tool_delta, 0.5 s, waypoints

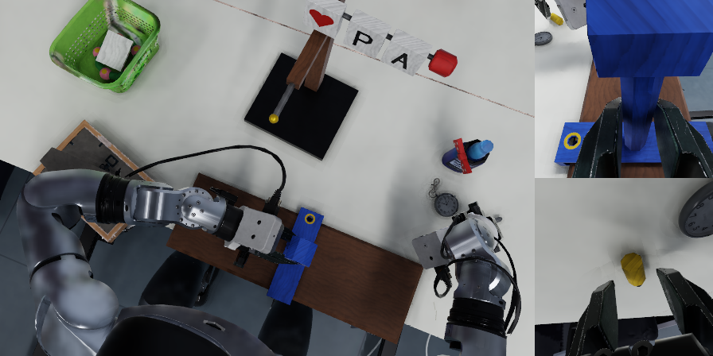R 345 808 77, 50 84 21, -38 0 93, 35. L 43 751 35, 86 37 -35, -37 0 -93, 20. Camera 833, 0 98 19, 100 0 0

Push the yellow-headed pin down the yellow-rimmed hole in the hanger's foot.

R501499514500501500486 L500500500500499501480
